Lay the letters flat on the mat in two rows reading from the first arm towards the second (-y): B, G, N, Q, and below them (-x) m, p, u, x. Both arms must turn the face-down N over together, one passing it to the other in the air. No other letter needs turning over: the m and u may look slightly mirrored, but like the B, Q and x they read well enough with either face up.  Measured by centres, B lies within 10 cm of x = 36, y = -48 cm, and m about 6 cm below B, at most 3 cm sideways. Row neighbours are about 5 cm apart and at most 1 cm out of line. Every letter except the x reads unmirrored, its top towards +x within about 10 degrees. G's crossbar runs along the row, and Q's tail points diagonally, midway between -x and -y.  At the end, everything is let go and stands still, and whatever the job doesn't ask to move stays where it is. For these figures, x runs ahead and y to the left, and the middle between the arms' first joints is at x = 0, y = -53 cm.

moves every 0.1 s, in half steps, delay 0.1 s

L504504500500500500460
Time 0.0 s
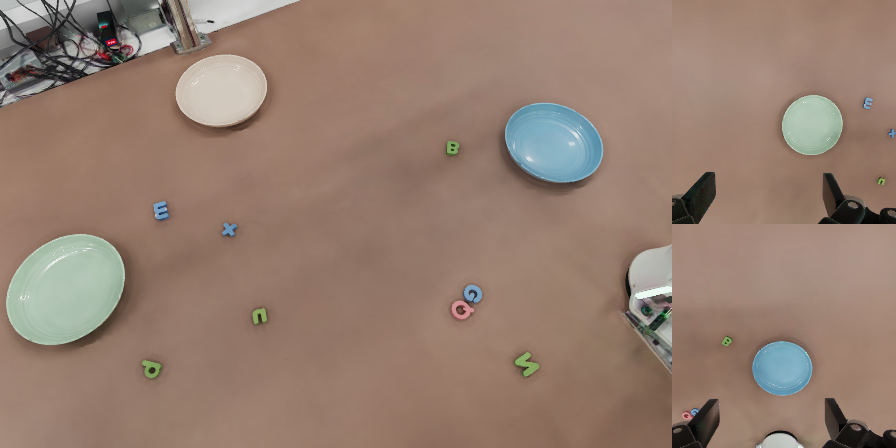C564 R590578425508599485588501547083e636522330 L348574299503600506585494553083e407521197

L507506499500500500460
L528524499500502500460
L548542499500504500472
L585570499501508503488
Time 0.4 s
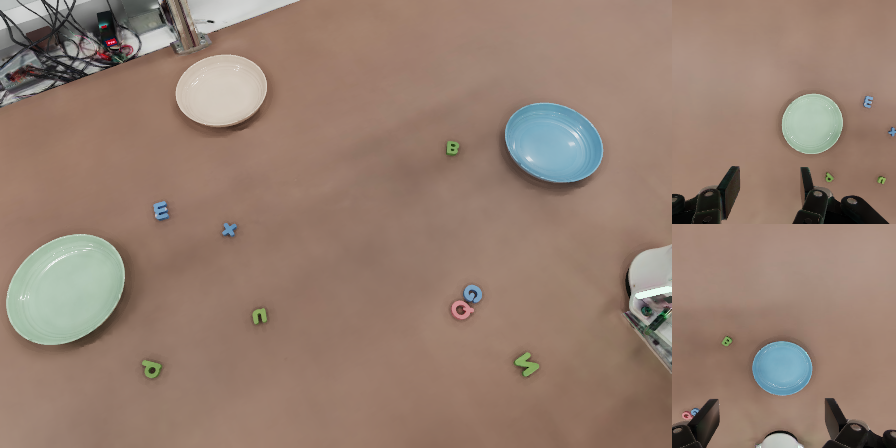C564 R590578425508599485588501547083e636522330 L351578300504600505586494551040e408520196

L616590493501508503495
L638604485501508503500
L648612477502510505500
L648614472502510505500
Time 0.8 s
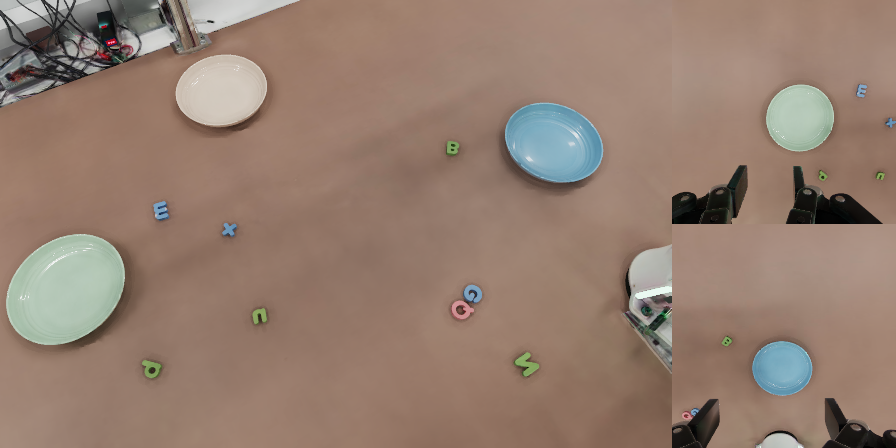C564 R590578425508599485588501547083e636522330 L367592302504600503588495547037e412520193

L646616471502510505500
L644616472503508504500
L642616476503508504500
L640614479503508504500
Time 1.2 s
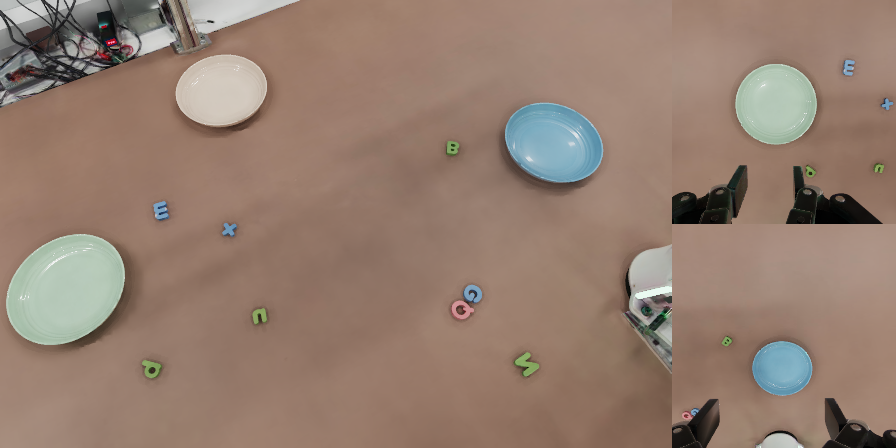C564 R590578425508599485588501547083e636522330 L389611300502600502591497541037e417519188

L640612482503508502500
L642610483503508502500
L641610484503508499500
L639614488503508499500
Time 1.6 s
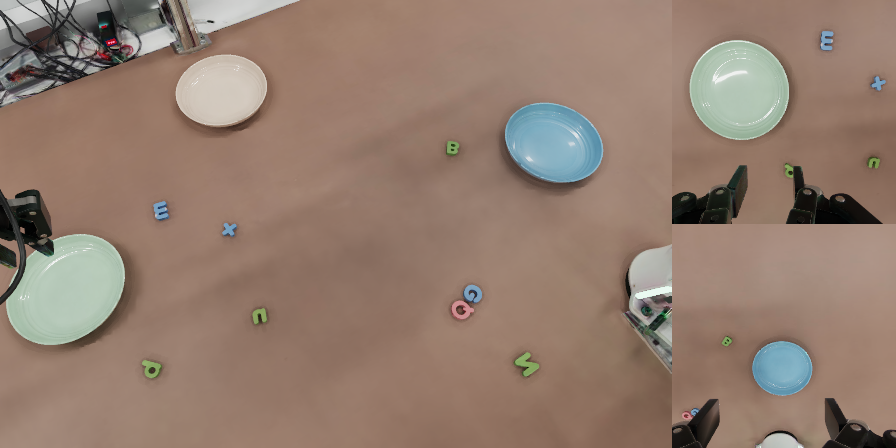C564 R590578425508599485588501547083e636522330 L413631298500600501594499535037e420519189

L639618492501510498500
L641622498500510500500
L641624501498508499500
L640630502498508499500
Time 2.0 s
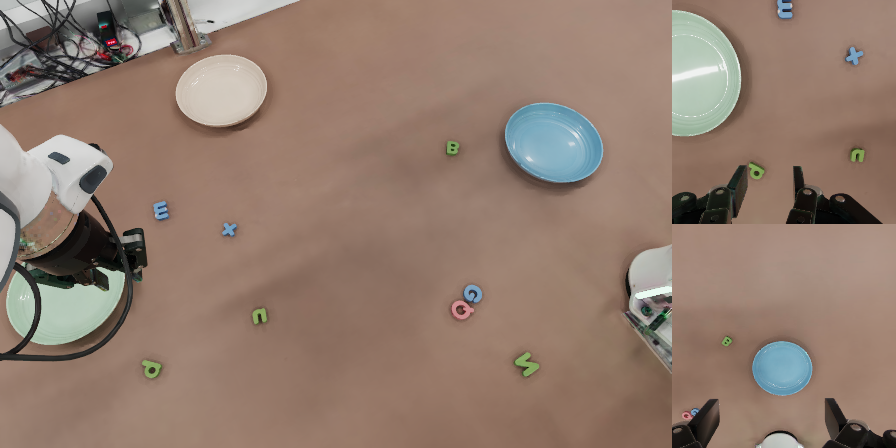C564 R590578425508599485588501547083e636522330 L435649296501600501596499529037e421520197

L638636503499510502500
L631638504499510502500
L631638504499510502500
L611620506500508500500
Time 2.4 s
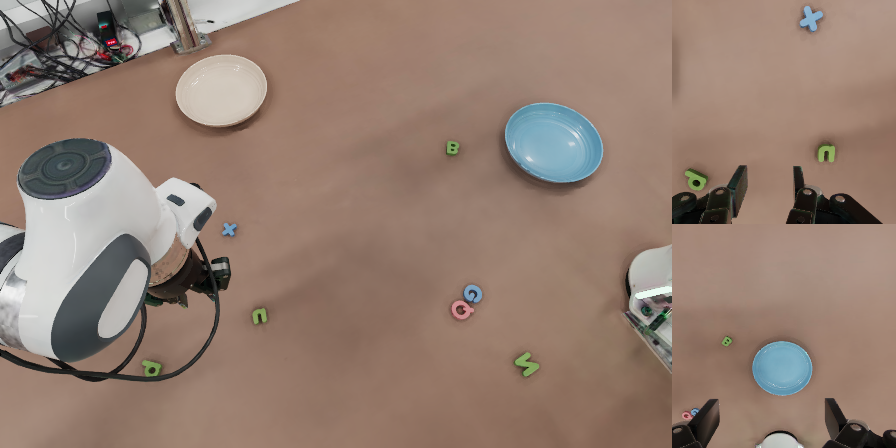C564 R590578425508599485588501547083e636522330 L452667294500600500597500524037e422524210

L595602514500508500500
L565570520
L538542523
L514518524
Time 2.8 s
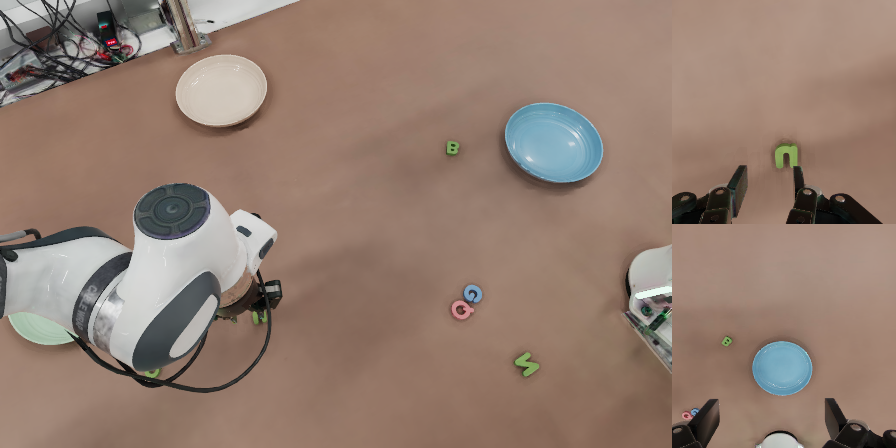C564 R590578425508599485588501547083e636522330 L465681293501600498598500521037e423530223

L504504523
L500496521
L500496516
L501496514
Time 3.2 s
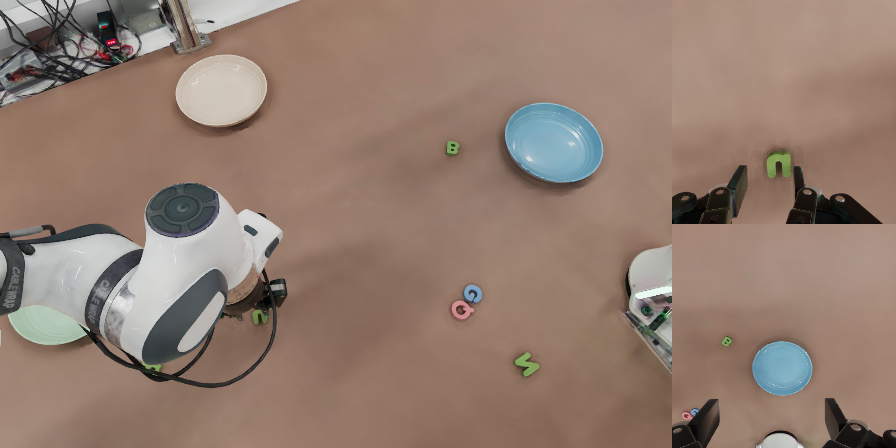C564 R590578425508599485588501547083e636522330 L465681294501600498598500521037e424532225

L502498513
L503498511
L503498506
L503500504
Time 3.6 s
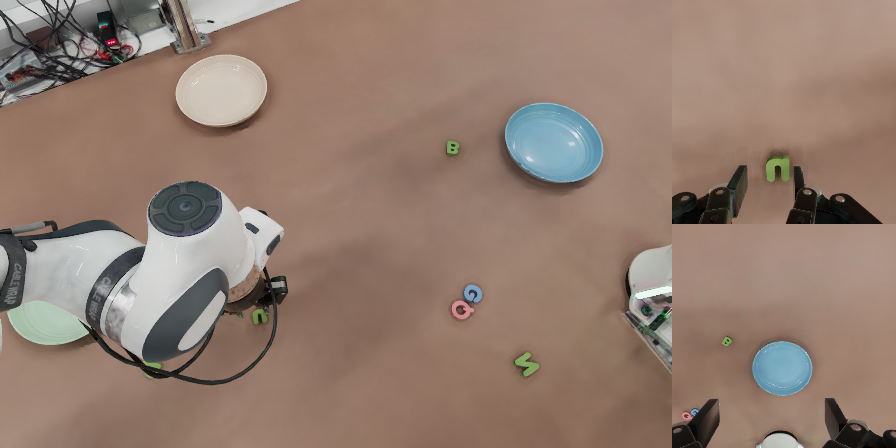C564 R590578425508599485588501547083e636522330 L465681296500600500598500521037e424532225

hold
hold
hold
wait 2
R498504499500500500460 L502510497
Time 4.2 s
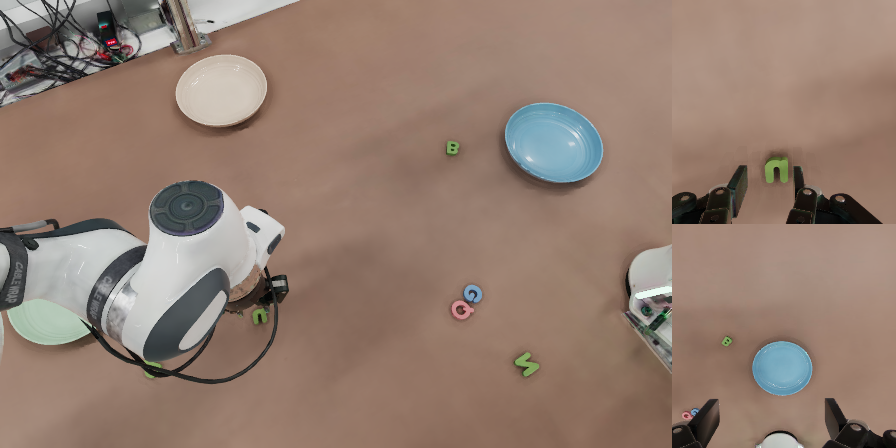C564 R590578425508599485588501547083e636522330 L465681296500600500598500521037e424532226

R497508496500502500460 L504516493498496499500
R489532487503506499460 L507524492
R481554476504510500473 L509530489498494499500
R468592459507518499488 L507530492
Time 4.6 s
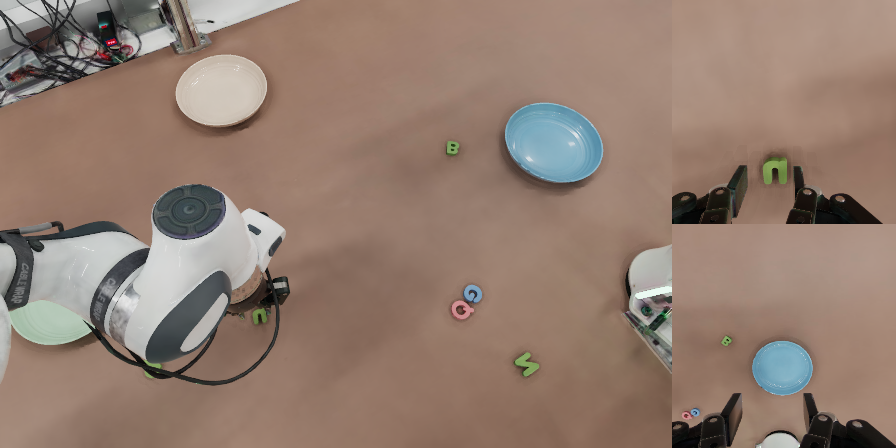C564 R590582425508598484589500546041e636522330 L465683295500600500597500523037e424533227

R460620439509524500500 L503526495
R457638421511530501500 L501518498
R458648411512532502500 L500508500
R459650404512532502500
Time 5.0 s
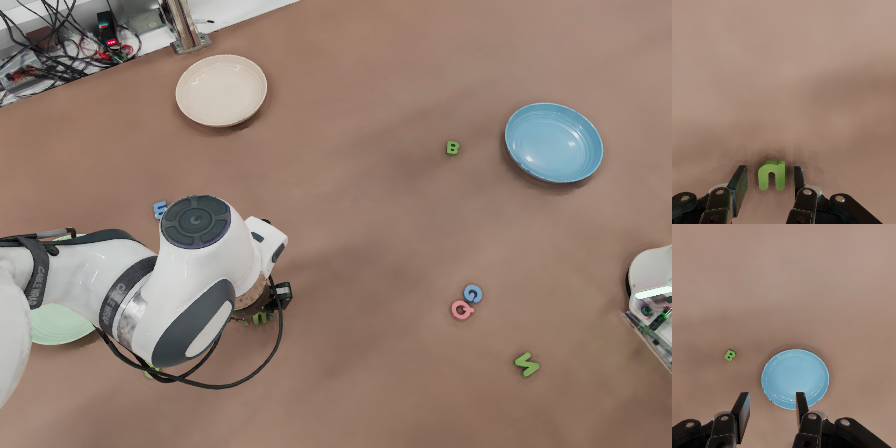C564 R581605418507599487594498533039e637521325 L466687294500600499597500524037e425535229

R461650405512532502500 L500498500
R460648407511534504500 L500498500
R460646411511534504500
R459646413510534506500
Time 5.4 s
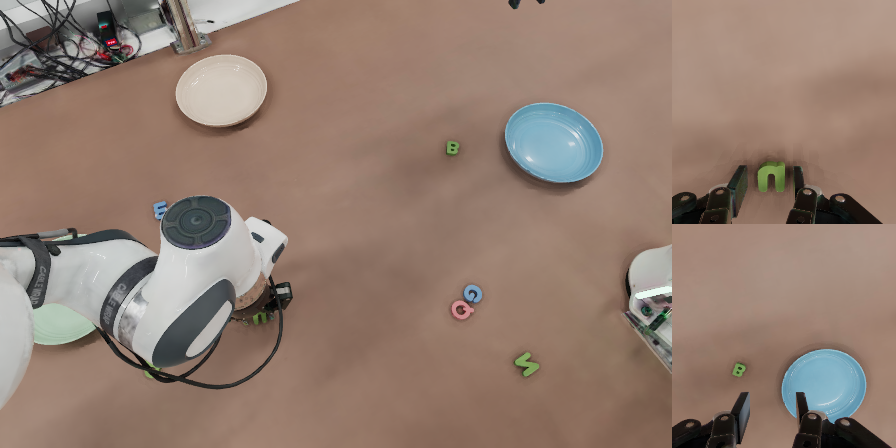C564 R575627407506599491598496520039e637520322 L466687294500600499597500524037e425535229

R457646417510534506500
R453654419510534506500
R450664422510536508500
R448672428508534507500
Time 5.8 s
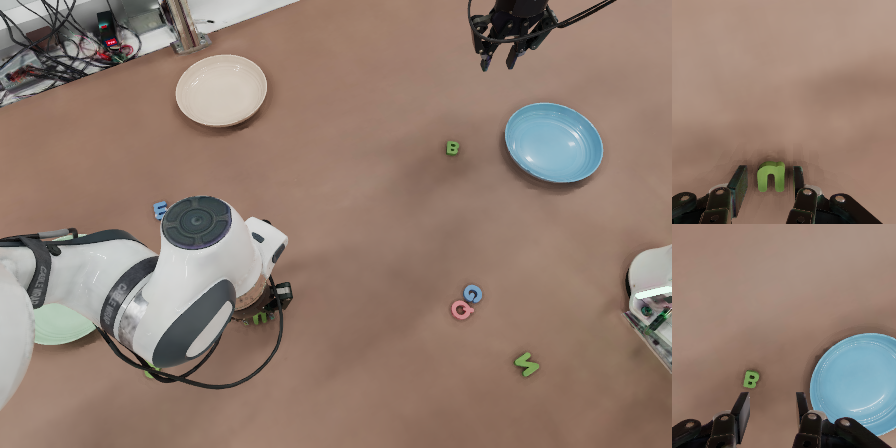C564 R569650395503600496600497504039e634521324 L466687294500600499597500524037e425535229

R450678433507532504500
R458658447505528503500 L500498500502500501462
R463636459506522501500 L500498500502500501462
R473594478503516502500 L500490500500500500464
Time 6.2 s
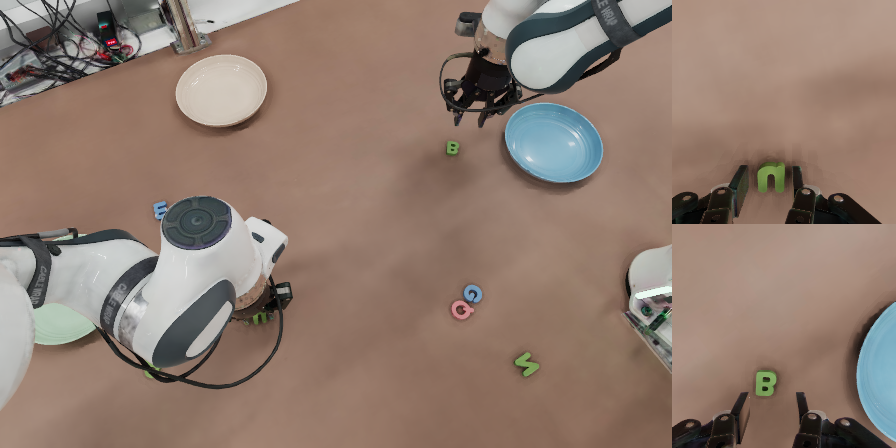C564 R562675385501600498599499490039e625525332 L466687294500600500597500524021e425535229

R483558490503510502500 L498482499500500500478
R490524501504506500500 L498466499500502500478
R492502510506504501500 L499450497500502500478
R492492510506502501500 L505438498498516499490
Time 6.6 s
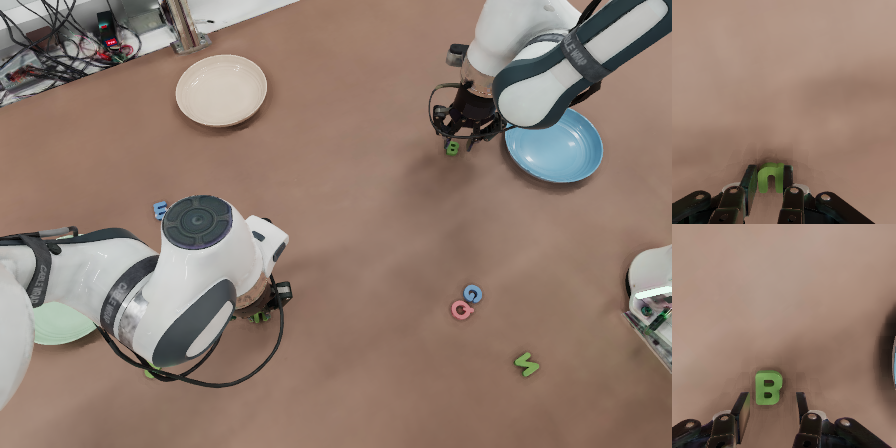C564 R561683383500600498599499486039e619529337 L467684296500600501597500523021e425533228

R492492510 L511430497496530500490
R493492508 L524440502496558500490
R495492509 L535454510496580500490
R496494507 L546472516494602499490
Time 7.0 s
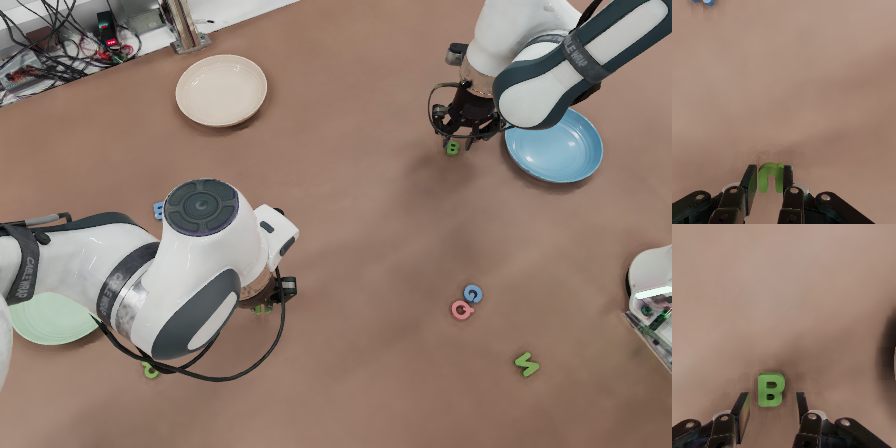C564 R560683384500600499599500486039e619529337 L471676298500600503600501494021e425532225

R498494503 L552488522493614501490
R499496502 L557498529493622501490
R500496500 L560506536493624501490
R503496499 L564512538491624500490
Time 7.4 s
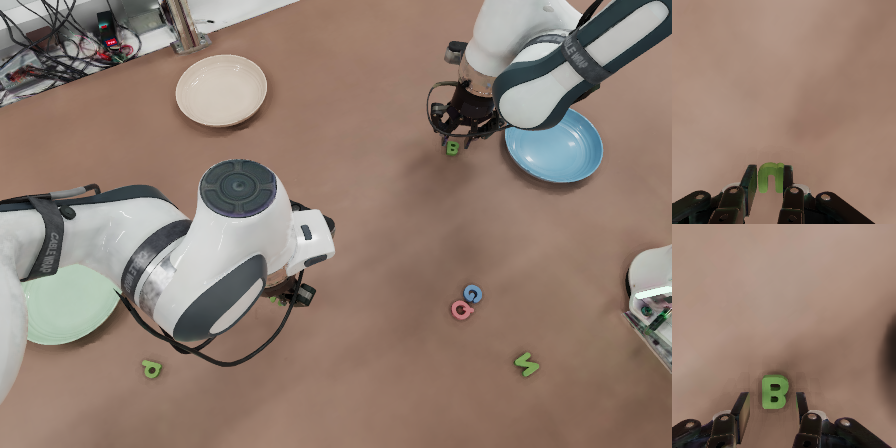C564 R560683384500600500599500485039e619529337 L479674301499600503578503437021e426534228

R503496499 L564512538491624500490
R503496499 L564512538491626500490
R503496499 L563508539492626498490
L563508539492626498490
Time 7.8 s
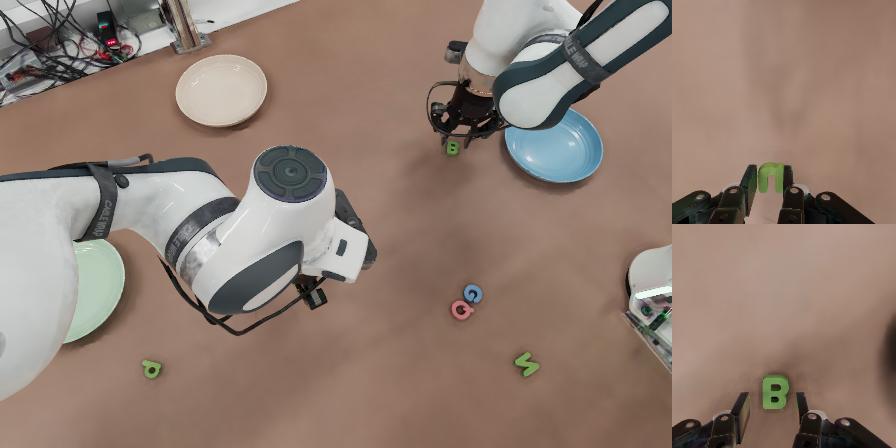C564 R560682384500600500599500485039e619529337 L488675307499600503523503403021e427539235

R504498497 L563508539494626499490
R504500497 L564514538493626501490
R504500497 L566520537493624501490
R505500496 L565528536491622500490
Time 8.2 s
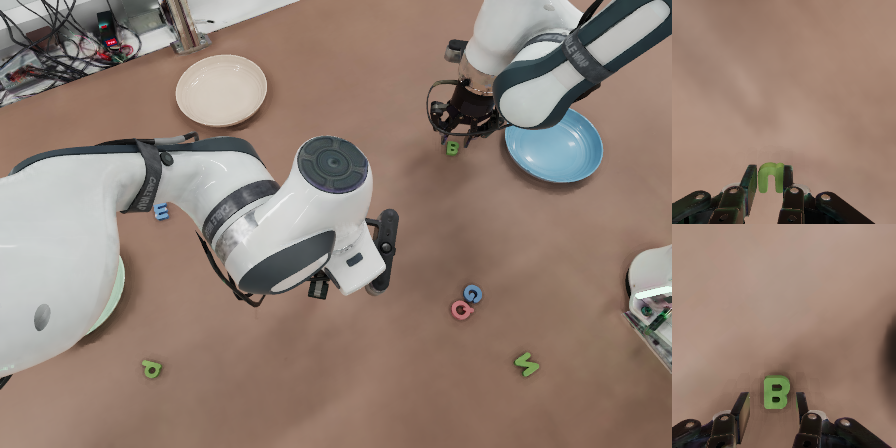C564 R560682384500600501599500485039e619529337 L496676311499600503467502406021e427545241

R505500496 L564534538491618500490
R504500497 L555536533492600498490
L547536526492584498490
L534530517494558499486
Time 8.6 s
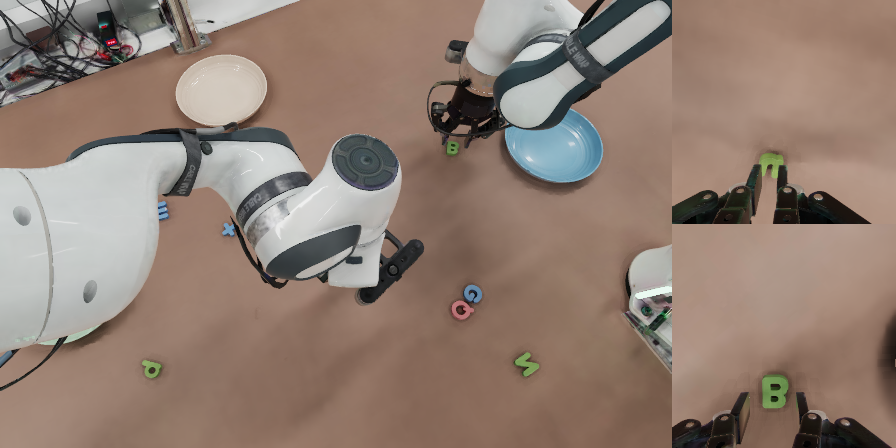C564 R560682384500600500599500485039e619528337 L504681316500600502423501437003e428553247

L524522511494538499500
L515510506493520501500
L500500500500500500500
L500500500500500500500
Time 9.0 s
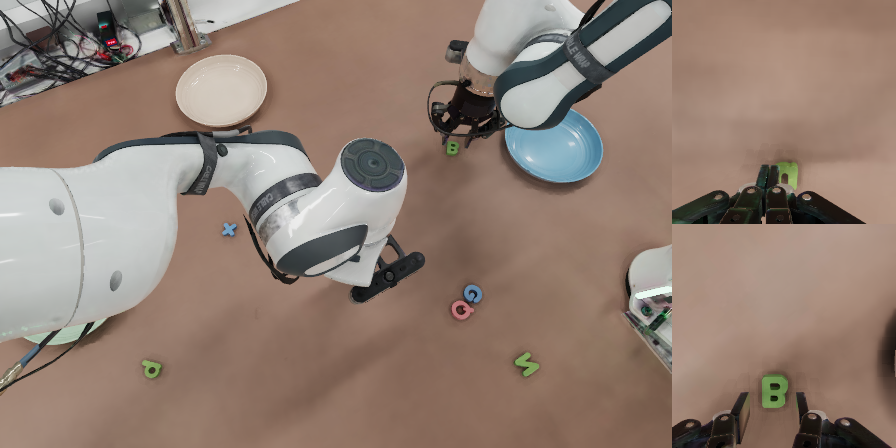C564 R560682384500600501599500485039e619528337 L506684317500600502415501447000e429557250

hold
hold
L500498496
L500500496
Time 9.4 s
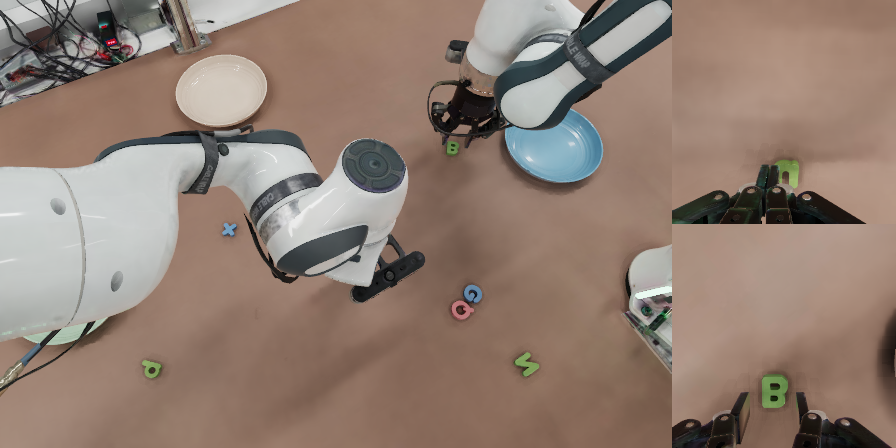C564 R560682384500600501599500485039e619528337 L506684318500600502415501447000e429557250

L498498495498502499537
L496496495497502498537
L488494493494506499536
L480492491494508499523
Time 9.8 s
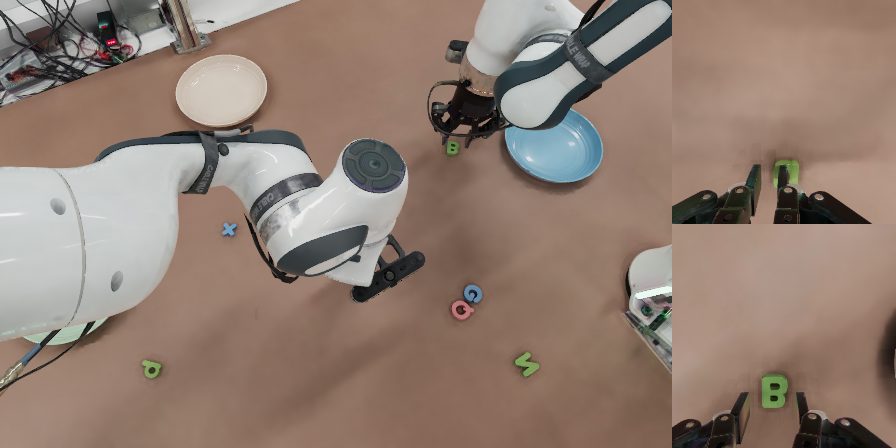C564 R560682384500600500599500485039e619528337 L506684318500600502415501447027e428557250

L478492490492508498510
L477494487492506498500
L483494486493506501500
L488496484493504501500
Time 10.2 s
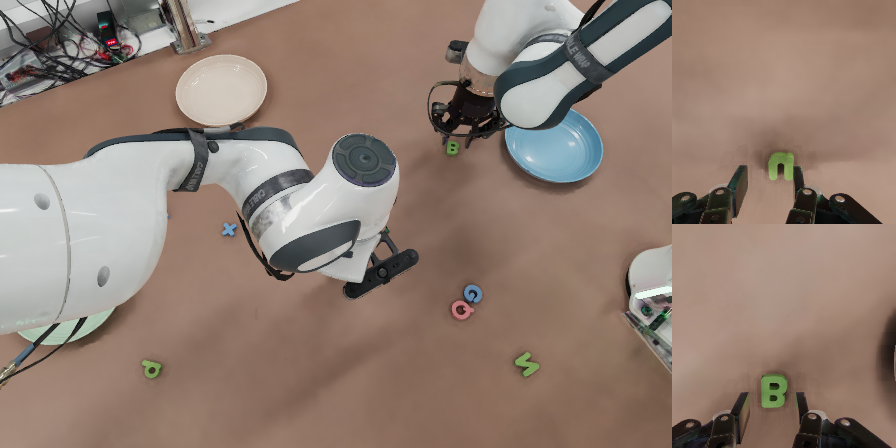C564 R560682384500600500599500485039e619528337 L503684319500600502414501449037e427557250

L494496483493504501500
L495494484494504499500
L495494484494504499500
L494496485
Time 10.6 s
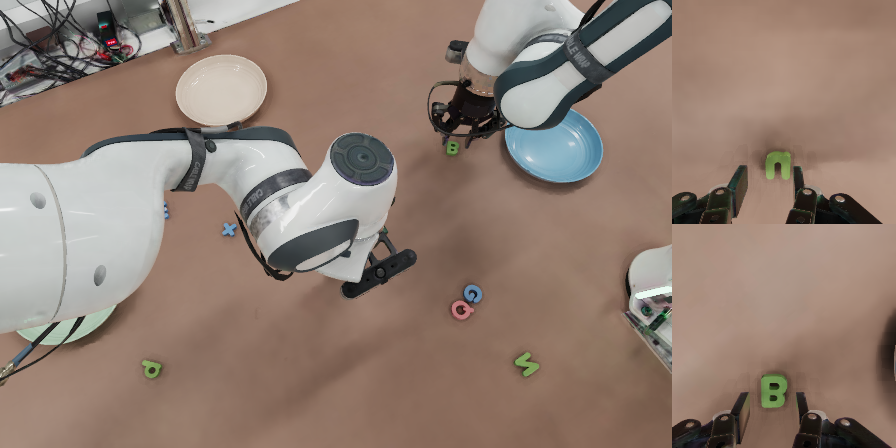C564 R560682384500600500599500485039e619528337 L503683318500600501413501450037e426557250

L493496487
L496496491
L498496495
L500496496
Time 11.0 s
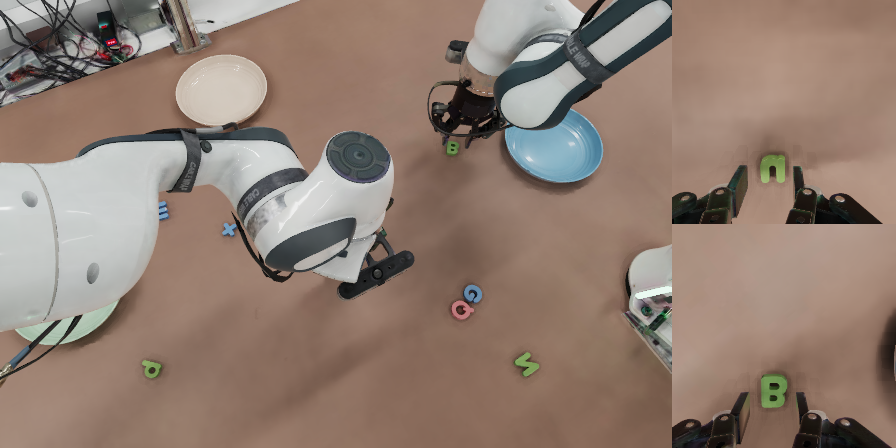C564 R560682384500600500599500485039e619528337 L503683317501600499413500451037e425557250

L499496497
hold
hold
hold
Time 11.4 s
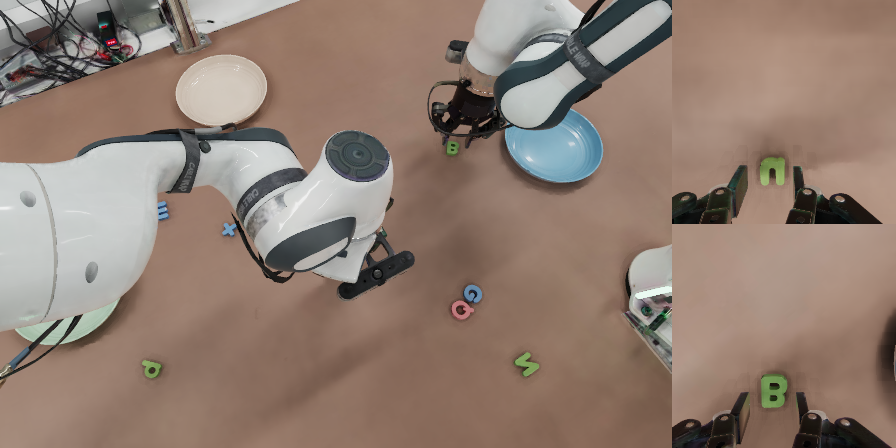C564 R560682384500600500599500485039e619528336 L503683316501600498413500451037e425557250

hold
L497504501503498502500
L498512503
L498520503
L499524506503496502500
L502522508
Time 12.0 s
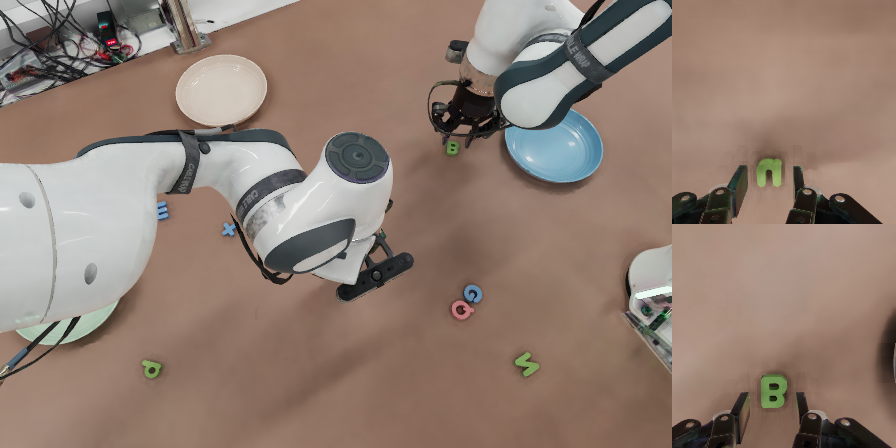C564 R560682384500600500599500485039e619528337 L502684316500600498413499451037e425557250

L506520510
L510518510
L510516510
L510516510
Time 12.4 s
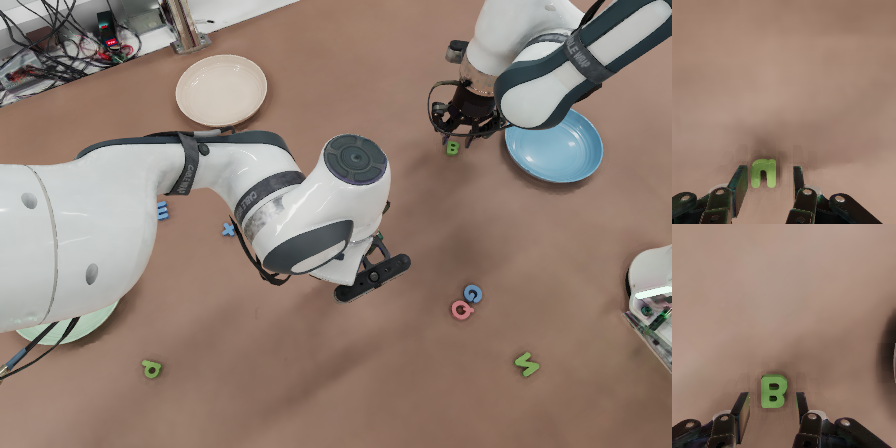C564 R560682384500600500599500485039e619528337 L501685316500600498413499451037e425557250

L510516510504496500500
L512514511
L510512510
L509508512503500499462
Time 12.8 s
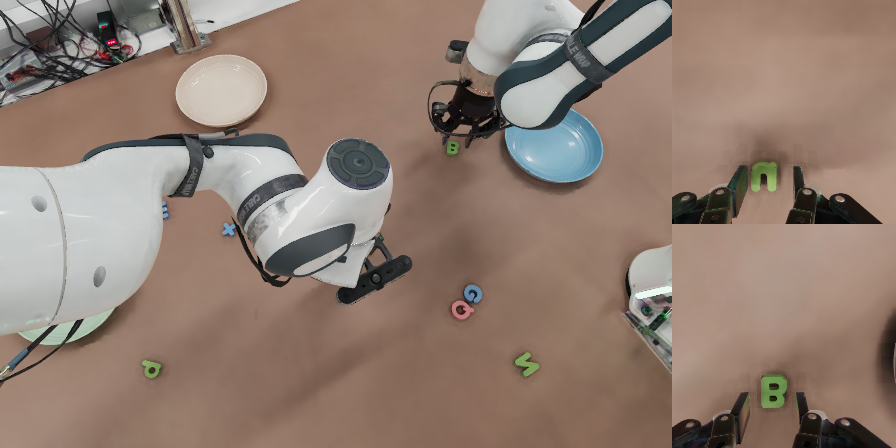C564 R560682384500600500599500485039e619528337 L502686315499600499414499449036e426557250

L505504512503500499462
L503500511501500498464
L502496508501500498478
L504490505500500500478
